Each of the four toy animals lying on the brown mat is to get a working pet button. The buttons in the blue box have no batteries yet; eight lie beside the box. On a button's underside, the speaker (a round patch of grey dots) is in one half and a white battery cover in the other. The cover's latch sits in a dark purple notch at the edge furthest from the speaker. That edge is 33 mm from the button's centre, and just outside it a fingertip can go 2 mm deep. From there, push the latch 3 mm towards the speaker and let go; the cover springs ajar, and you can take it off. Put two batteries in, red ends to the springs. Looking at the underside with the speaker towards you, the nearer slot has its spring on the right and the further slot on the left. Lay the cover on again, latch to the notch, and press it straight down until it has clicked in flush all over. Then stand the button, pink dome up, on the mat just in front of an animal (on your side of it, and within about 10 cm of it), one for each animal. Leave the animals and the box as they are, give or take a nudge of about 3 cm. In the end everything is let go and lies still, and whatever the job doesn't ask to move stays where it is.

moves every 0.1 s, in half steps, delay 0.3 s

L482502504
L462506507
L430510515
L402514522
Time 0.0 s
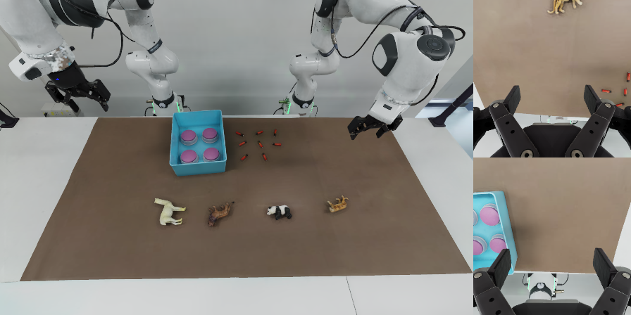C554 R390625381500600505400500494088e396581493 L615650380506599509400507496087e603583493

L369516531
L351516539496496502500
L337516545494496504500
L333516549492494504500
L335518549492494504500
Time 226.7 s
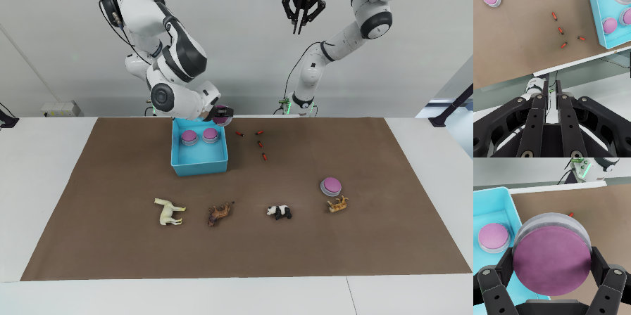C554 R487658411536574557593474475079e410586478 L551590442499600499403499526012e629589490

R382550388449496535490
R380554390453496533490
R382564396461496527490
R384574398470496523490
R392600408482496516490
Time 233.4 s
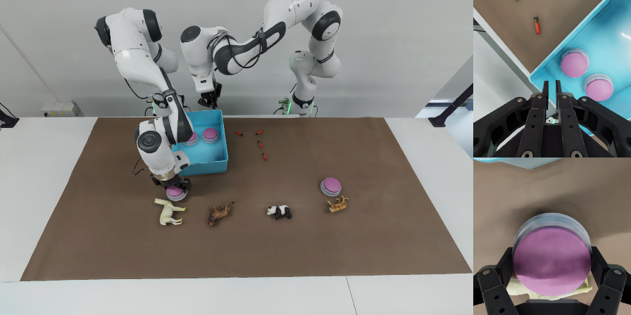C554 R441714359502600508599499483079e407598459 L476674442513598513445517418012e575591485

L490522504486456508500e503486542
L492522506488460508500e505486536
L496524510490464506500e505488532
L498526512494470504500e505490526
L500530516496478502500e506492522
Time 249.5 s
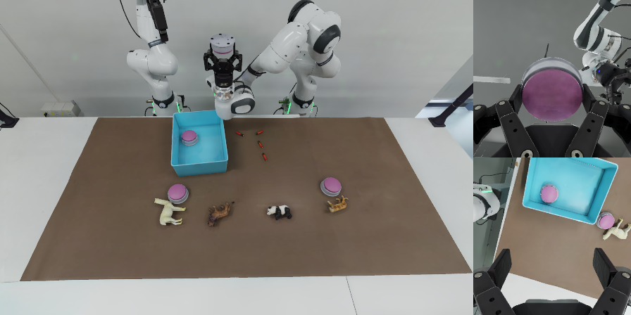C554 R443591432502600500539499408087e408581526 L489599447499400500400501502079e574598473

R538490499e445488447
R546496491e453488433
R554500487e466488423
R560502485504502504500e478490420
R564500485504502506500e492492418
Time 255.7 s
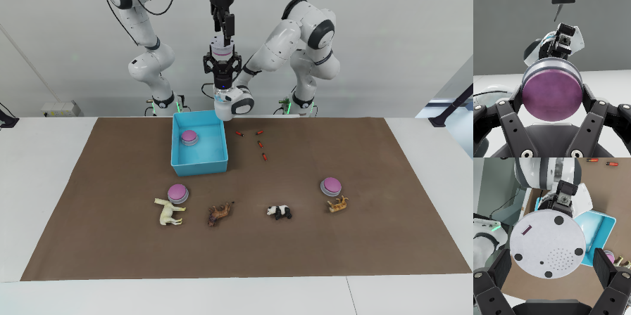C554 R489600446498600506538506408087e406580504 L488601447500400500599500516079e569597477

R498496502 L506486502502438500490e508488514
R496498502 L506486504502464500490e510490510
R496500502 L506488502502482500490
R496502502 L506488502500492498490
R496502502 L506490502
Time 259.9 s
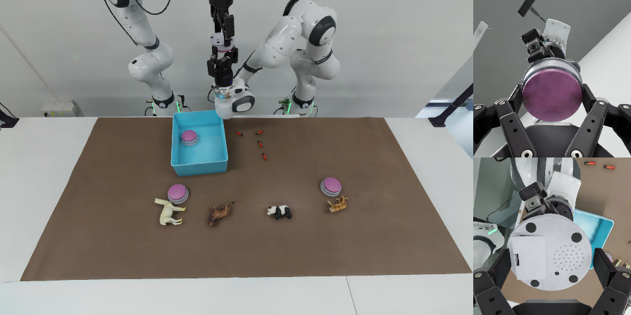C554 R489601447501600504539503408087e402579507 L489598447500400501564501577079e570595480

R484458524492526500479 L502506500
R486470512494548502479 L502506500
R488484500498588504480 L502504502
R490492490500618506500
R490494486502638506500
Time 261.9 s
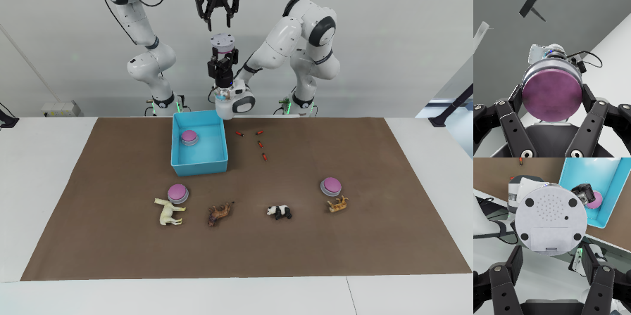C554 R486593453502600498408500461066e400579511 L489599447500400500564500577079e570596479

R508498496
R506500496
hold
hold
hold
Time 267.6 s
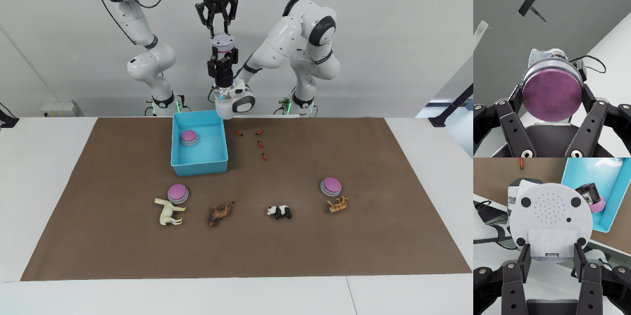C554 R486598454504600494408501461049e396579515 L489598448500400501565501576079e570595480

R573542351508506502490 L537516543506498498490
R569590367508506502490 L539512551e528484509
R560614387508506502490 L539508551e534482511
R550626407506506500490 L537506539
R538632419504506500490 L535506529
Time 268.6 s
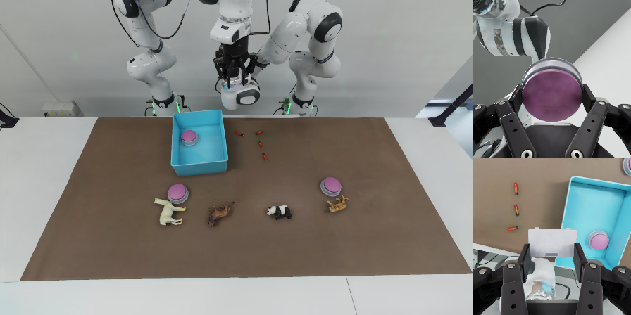C554 R502624412501600495404500472049e416583492 L496598464501400501565501576079e576592482

R542644419504512498490 L500510480
R544644417504512498490 L498510484
R546644415504514500490 L498508490
R546644415504516500490 L498506492e508510476
R548642411504516498490 L500504494e509510474
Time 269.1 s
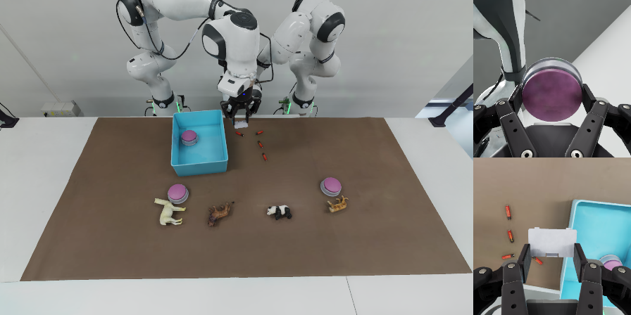C554 R506654397500600496403500476049e422587484 L498598465500400501564501577079e578591481

R550642415504516498490 L500502492
R550644417504516498490 L500502490
R545636435504516498490 L498500496
R541628449504514496490 L496496502
R535604465504512496490 L496494504
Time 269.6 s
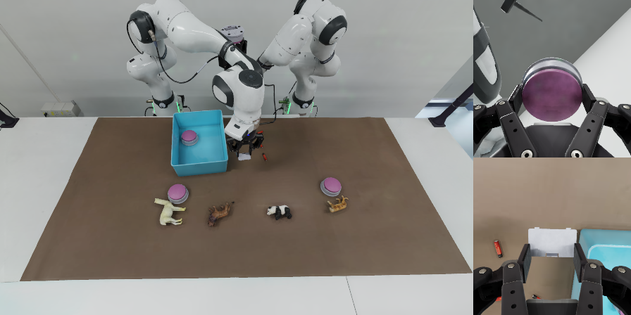C554 R511685383499600497402498482049e432597472 L498599463499400500564500577079e579592478

R531584475504510494490 L498494504
R528560483502508494490 L498498502
R526546487502508494490 Le506504492
R524534490502508494490
R522530492504508494490
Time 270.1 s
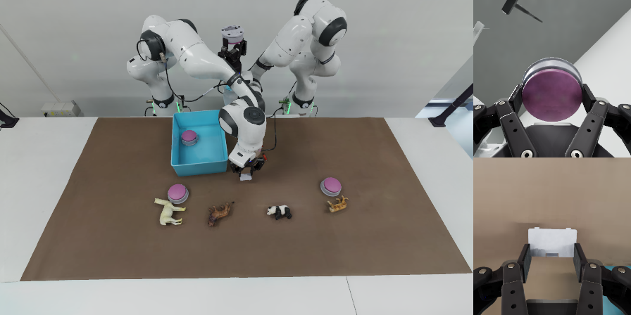C554 R513710376497600498401497485049e439608463 L498599463500400500564500577079e580593477

R520524492504508494490 L502502494
R520522494504508494490
R520518494504508494490
R520514494504508494490
R518508494504510494490
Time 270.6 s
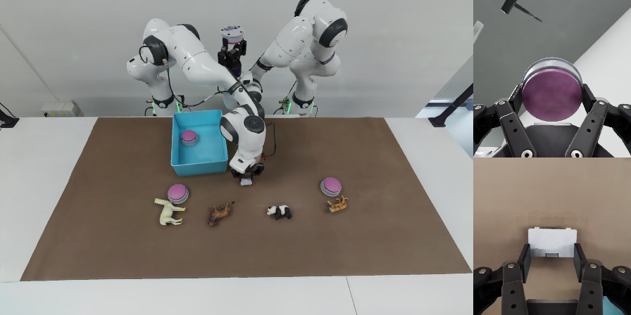C554 R514718375497600498401497485049e441612461 L498599463500400500564500577079e580593476

R518502494504510494490
R520498494502510494490
R520496494502508494490
R520496496504508494490
R520496498504508494490
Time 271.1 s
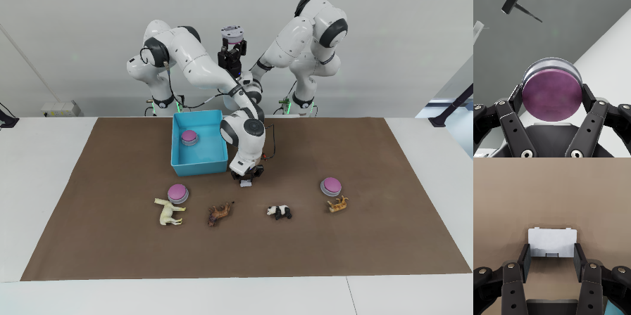C554 R514721375497600498401497485049e441613460 L498599463500400500564500577079e580593476

R520496498504508494490
R516496496504506496490
R512498496
R508500498
hold
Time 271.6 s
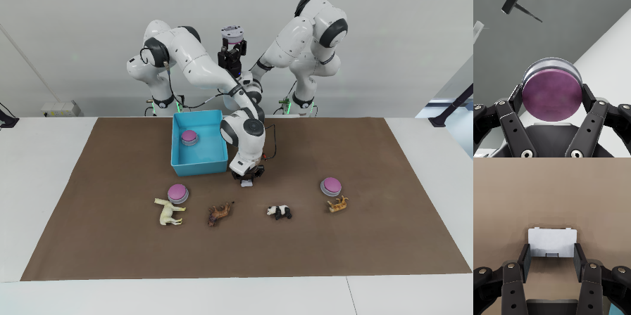C554 R515721375499600498401499488049e442613460 L498599463500400500564500577079e580593476

hold
hold
R498498504
R498498504
R498498502
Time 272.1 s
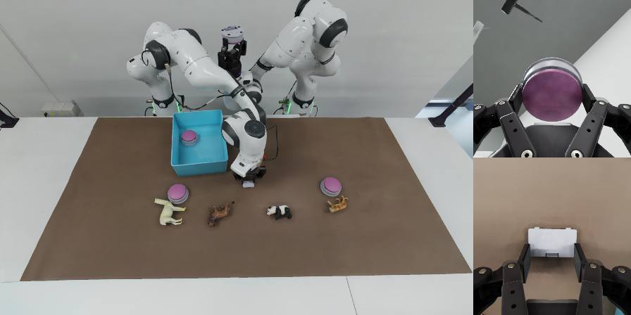C554 R517721374499600499401499489049e442615459 L498599463500400500564500577079e580593476

hold
hold
hold
hold
hold
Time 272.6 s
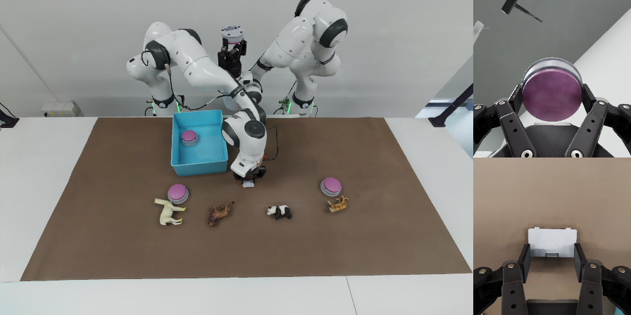C554 R517721374500600500401500489049e442615459 L498599463500400500564500577079e580593476

hold
hold
hold
hold
R498498502498500500514
R498498502498500500510
R498498502498500500510
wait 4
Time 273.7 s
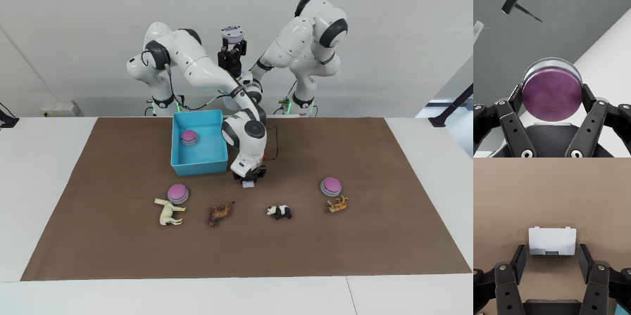C554 R517721374500600500401500489059e442615459 L498599463500400500564500577079e580593476

R496500502
hold
hold
hold
R500478500 L504500520
R500456498 L509500540
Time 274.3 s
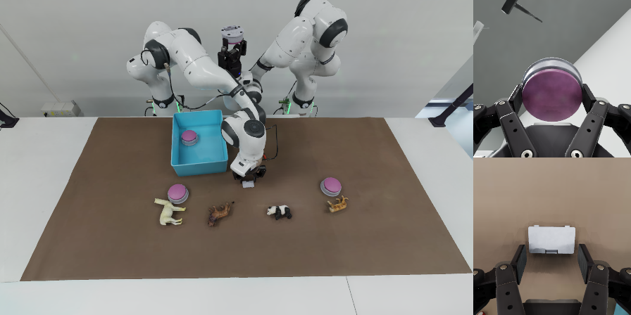C554 R516720375500600499401500489059e442614459 L498599463500400500564500577079e580593476

R512428514500498500467 L516500574502504502490
R521408530500494502467 L526500603502506504490
R549418567498490502469 L534500621502508504490
R574438596496486502485 L535500629500508502490
R586462614494484502500 L534498617
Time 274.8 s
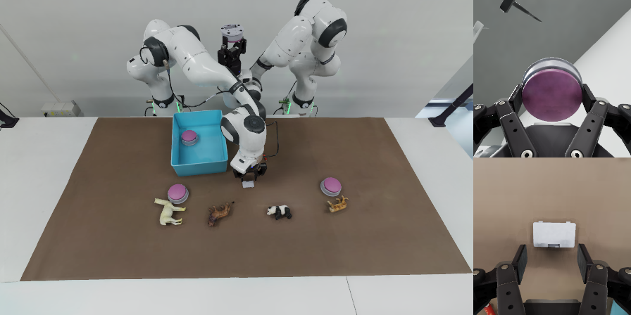C554 R518715375501600498401501488049e441612461 L498599468501400499565500576079e580593477

R586478618494482504500 L532498601496504502490
R576484602494484502500 L530498581
R568486585492486502500 L527498567
R557486567492488500500 L521498546
R551486559492490500500 L517496530
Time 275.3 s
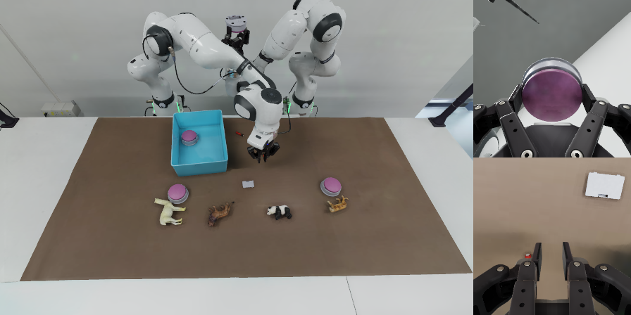C554 R533704394502600496402501479026e443606470 L501599487503400497569500572079e578591483

R545486549494492500500 L516496518
R541488545496494502500 L514496512
R537488537 L514496512
R533490533 L514496512
R524492516 L512498512
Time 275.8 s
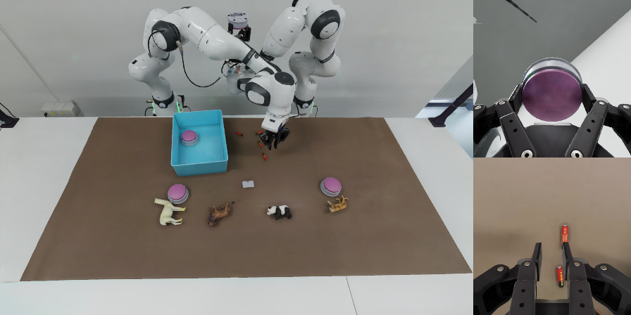C554 R545701409503600492404501471026e446604476 L503599493503400497570500572079e577590486

R514492502 L508498512
R506494490 L504498508
R504494486
R502494486 L498500496
R502496488 L498502492
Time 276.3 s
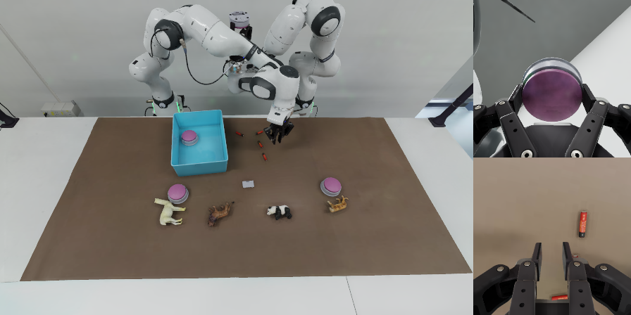C554 R550700416503600492405501469026e447604479 L505599495504400498568501573079e577588489

R504500490 L498502492
R506504492 L498502492
R506508496 L498502492
R508510498 L498502492
R506510498 L498502494
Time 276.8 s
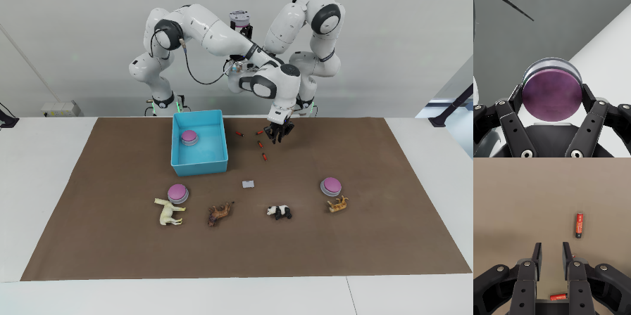C554 R549698415502600491405499470026e447604479 L505598495504400499569502573079e578588490

R504506500 L498502494
L498502496
R500496502 L498502496
R500494502 L498502496
R498496502 L498502496
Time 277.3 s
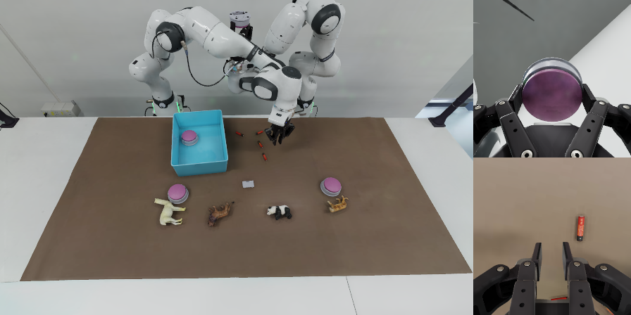C554 R550700414502600491405499470026e448605478 L505598495504400499569502573079e578588490

R498498502 L498502498
R496498502
R496498502
R496498502
R496498502
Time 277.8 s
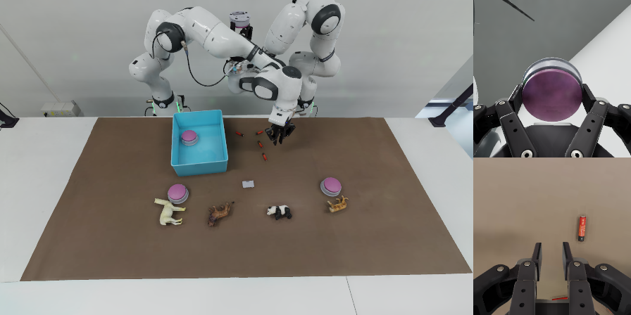C554 R550700414502600491405499470026e448605478 L505599494503400499569501573079e577588490

R496498502
R496498502
R496498502
R496498502
R496498502
R496498502
R482514502
R466532499
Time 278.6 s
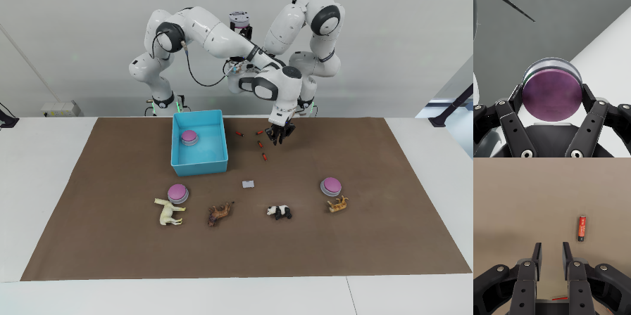C554 R550700414502600491405499470026e448605478 L504599494504400498569501572079e577588489

R450552499
R438564497
R440564497
R444560499
R458550499498494496500
R470542499498494496500
R482534498496494498500
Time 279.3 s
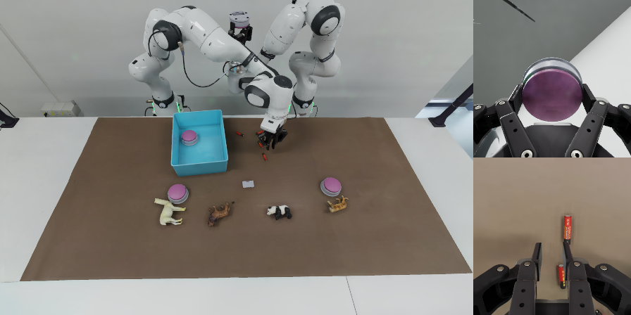C554 R542710413501600492404498472026e446604477 L504599494504400498569501572079e577588489

R488530496496494498500
R494524494498494498500
R496524492498494496500
R500522490498494496500
R500522488498494496500
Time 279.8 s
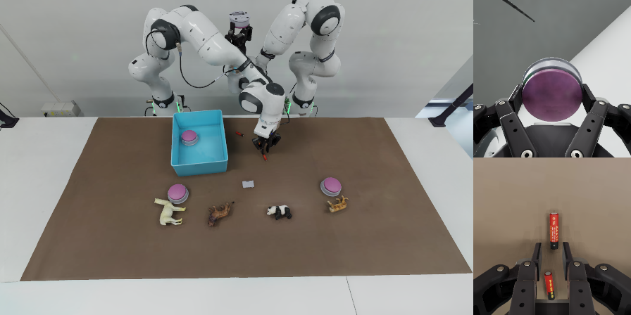C554 R537717414501600492404498472026e445603477 L504599494504400498569501573079e577588489

R502520488498494498500
R504520486498494498500
R504518486498494498500
R506518486498494498500
R506516486498494496500
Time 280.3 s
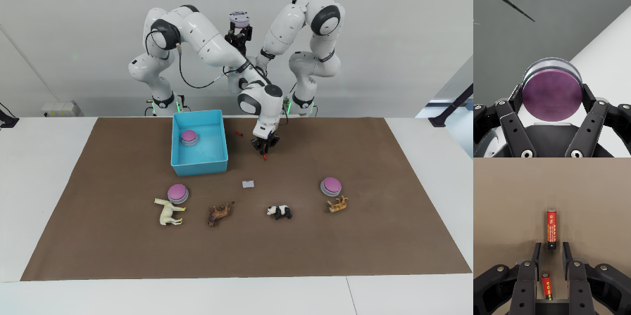C554 R537719415501600492404499472026e445603477 L504599494504400498569501573079e577588489

R506516484496494496500
R506516484496494496500
R504516486498494498500
R504514488
R504510492
R508506496
R508500498
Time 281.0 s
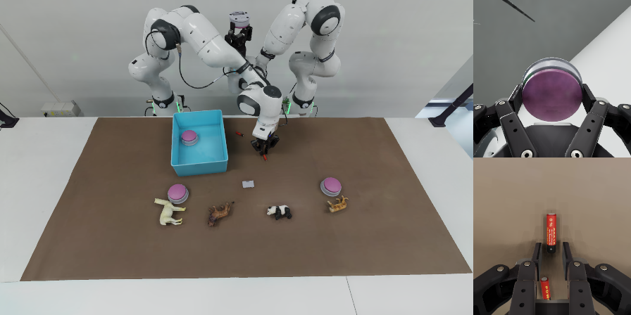C554 R536720414502600491405499470026e445603477 L504599494504400498569501573079e577588489

R508496500
R508496500
R506498500
R504498500
hold
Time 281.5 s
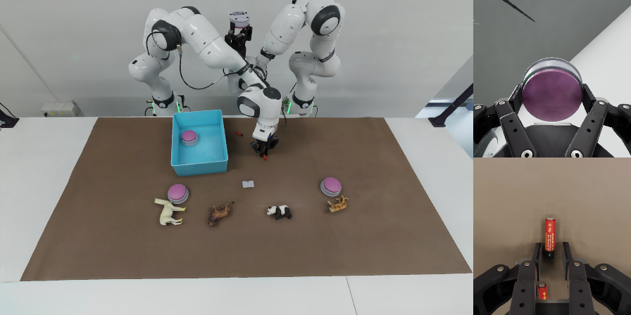C554 R537722413502600491405499469026e446604476 L504599494504400498569501573079e577588489

hold
hold
hold
hold
hold
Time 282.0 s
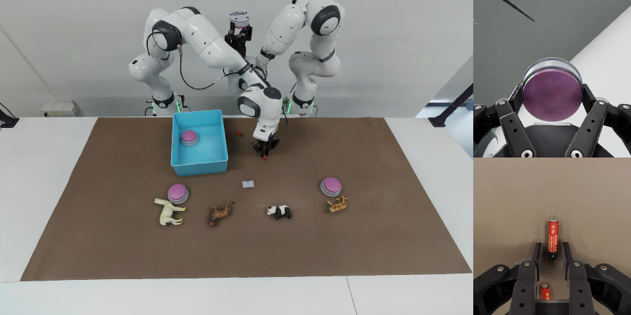C554 R538721413503600491405500469026e446604476 L504599494504400498569501573079e577588489

R498498502500500500475
R498498500500500500475
R498480500500500500476
R498464502500500500491
R496432502500502500491
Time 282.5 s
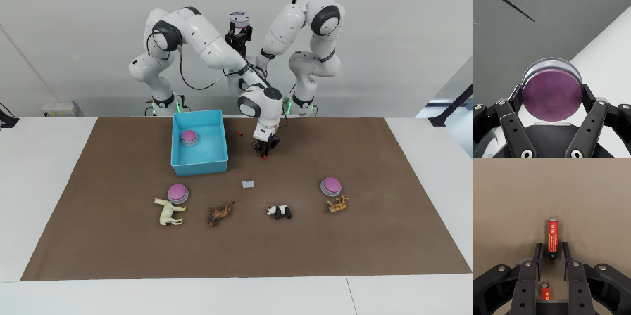C554 R537721413502600491405499469016e446604476 L504599494504400498569501573079e577588489

R496402504500504500491
R488364508500516498491
R482338512502526496491
R468322519504542494491
R455316525504552492491
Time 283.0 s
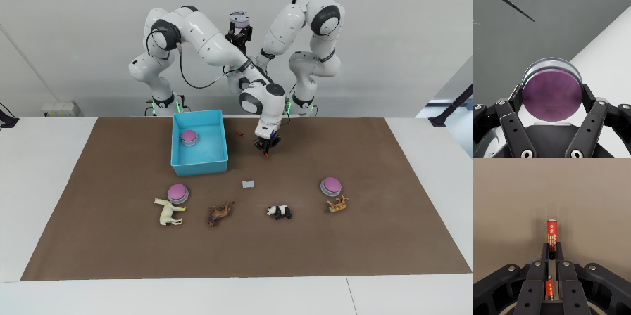C554 R539712412502600492405500470009e443601478 L504599494504400498569501573079e577588489

R441320531504560492491
R433328537506562492491
R427334541506564494491
R423338540508564494491
R423340540508564494491
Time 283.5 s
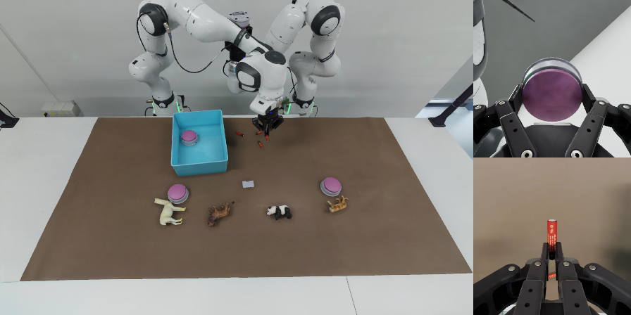C554 R535682415504600495400504494009e435593484 L504599494504400498569501573079e577588489

R425338538508564494491
R427338537508564494491 L494500482
R429338537508564494491 L489500466
R429340535508566496491 L479500436502498500490
R431340533508566496491 L470500411
